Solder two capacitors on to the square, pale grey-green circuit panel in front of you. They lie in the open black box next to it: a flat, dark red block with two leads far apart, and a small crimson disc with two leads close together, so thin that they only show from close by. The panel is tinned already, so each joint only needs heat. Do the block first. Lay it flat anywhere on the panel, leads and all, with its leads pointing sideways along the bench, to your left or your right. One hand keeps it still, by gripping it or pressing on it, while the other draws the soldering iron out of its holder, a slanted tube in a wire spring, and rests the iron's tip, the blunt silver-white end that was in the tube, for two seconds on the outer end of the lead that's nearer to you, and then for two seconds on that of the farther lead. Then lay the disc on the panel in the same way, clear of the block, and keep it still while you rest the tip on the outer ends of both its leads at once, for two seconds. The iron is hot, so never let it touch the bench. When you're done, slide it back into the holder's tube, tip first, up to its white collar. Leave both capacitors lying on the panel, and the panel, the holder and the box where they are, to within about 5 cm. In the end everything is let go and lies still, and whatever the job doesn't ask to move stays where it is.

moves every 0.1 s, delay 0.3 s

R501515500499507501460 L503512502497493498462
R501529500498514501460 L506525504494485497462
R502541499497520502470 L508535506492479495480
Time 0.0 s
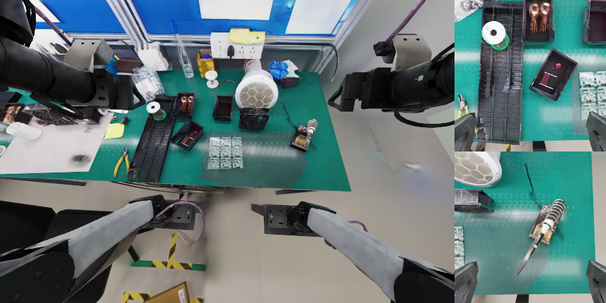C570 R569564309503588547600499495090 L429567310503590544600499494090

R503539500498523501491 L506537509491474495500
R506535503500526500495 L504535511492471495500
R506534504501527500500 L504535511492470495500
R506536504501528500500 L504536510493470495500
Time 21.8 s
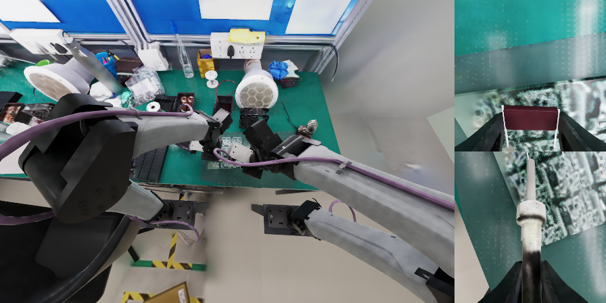C570 R509624283469595511535500594014 L480640299502600499518501598043

hold
hold
hold
hold
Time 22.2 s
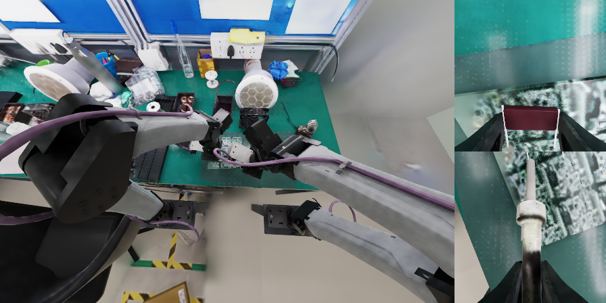C570 R509624283469595511535500594014 L480640299502600499518501598043

hold
R500496500
R500492500
R500488500
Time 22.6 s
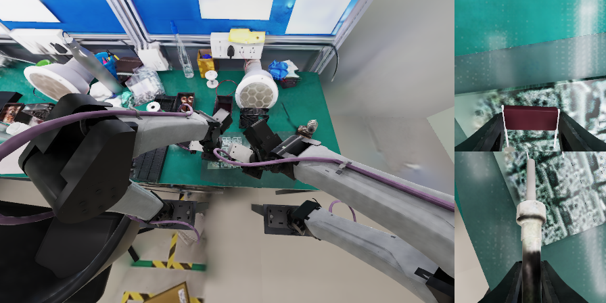C570 R509624283469595511535500594014 L480640299502600499518501598043

R500483501
R500484510
R500486518
R499489522
R498491520502498502490
R496492516502497503490
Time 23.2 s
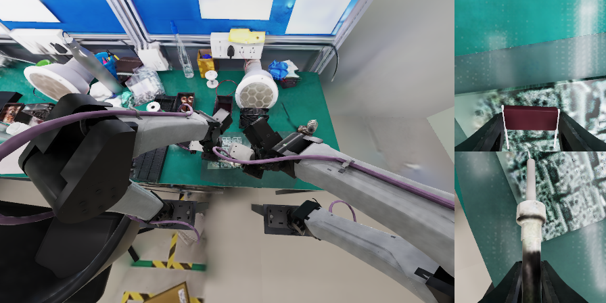C570 R510623283471595510536501593014 L480640299502600499518501598043

R495491515502497503490
R495490514502497503490
R494490514502497504490
R494490512502497504490
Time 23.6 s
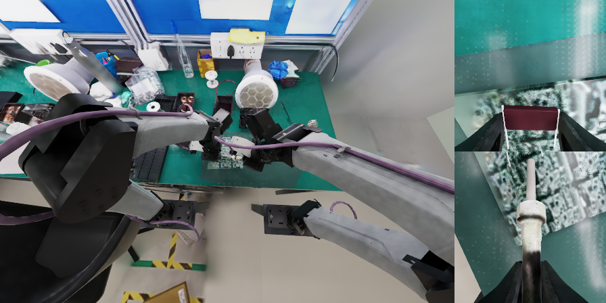C570 R512623289473596510537501593014 L480640299502600499518501598043

R494493508501498504490
R493496506501498504490
R492495505501498504490
R492494505502498505490
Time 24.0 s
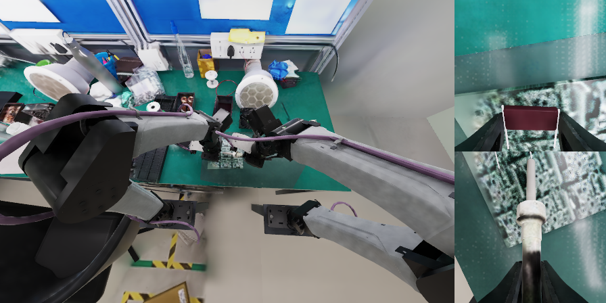C570 R512623292473596511537500593014 L480640299502600499518501598043

R492493505502498505490
R492492505502498505490
R493492504502498505490
R493492504502498504490
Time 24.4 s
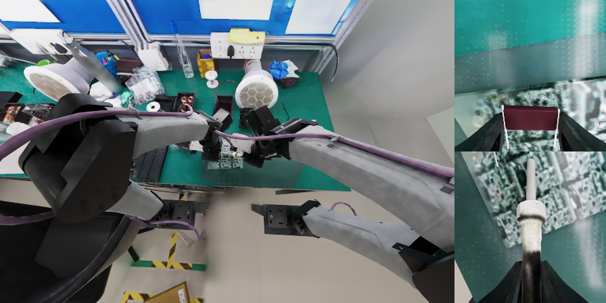C570 R512624292474596510537500593014 L480640299502600499518501598043

R494493504502498504490
R495493503502498503490
R496494503502499502490
R497495503
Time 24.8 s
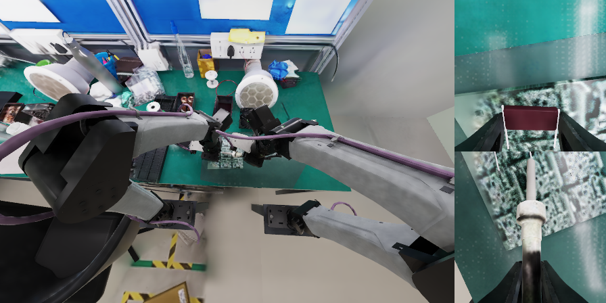C570 R511624292472595510536501593014 L480640299502600499518501598043

R499496502
R499497501
hold
hold
